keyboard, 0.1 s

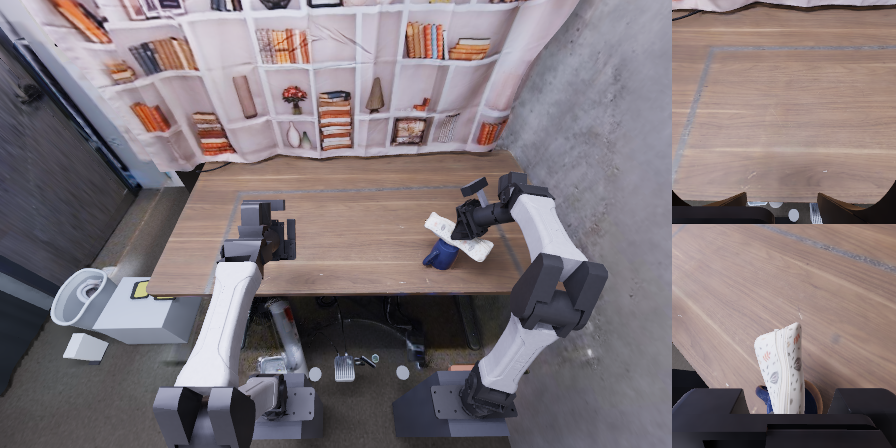R 352 673 479, -53 75 38, 75 21 62, 22. L -174 617 396, -1 72 69, 100 1 1, 73. Camera 822, -2 78 62, 100 2 0

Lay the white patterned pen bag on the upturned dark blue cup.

R> x10
